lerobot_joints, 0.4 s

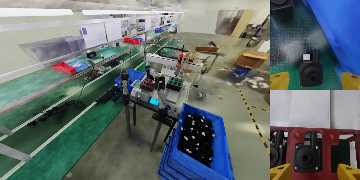R joints 44 126 122 -57 25 35, 431 94 332, 61 1 -79, 4 -100 2, 50. L joints 39 98 31 7 -3 -28, 254 448 128, 37 37 -85, 88 -43 20, 58. Camera -639 -262 1052, 66 38 -64, 50 -87 0
{"right_j1.pos": 44.3, "right_j2.pos": 126.3, "right_j3.pos": 122.4, "right_j4.pos": -56.8, "right_j5.pos": 25.3, "right_j6.pos": 34.8, "right_grip.pos": 53, "left_j1.pos": 38.8, "left_j2.pos": 97.5, "left_j3.pos": 31.4, "left_j4.pos": 7.4, "left_j5.pos": -3.1, "left_j6.pos": -27.7, "left_grip.pos": 61}

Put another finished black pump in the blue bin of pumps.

{"right_j1.pos": 45.1, "right_j2.pos": 128.9, "right_j3.pos": 126.5, "right_j4.pos": -57.4, "right_j5.pos": 27.0, "right_j6.pos": 36.1, "right_grip.pos": 52, "left_j1.pos": 38.4, "left_j2.pos": 98.9, "left_j3.pos": 29.4, "left_j4.pos": 9.2, "left_j5.pos": -4.2, "left_j6.pos": -28.1, "left_grip.pos": 62}
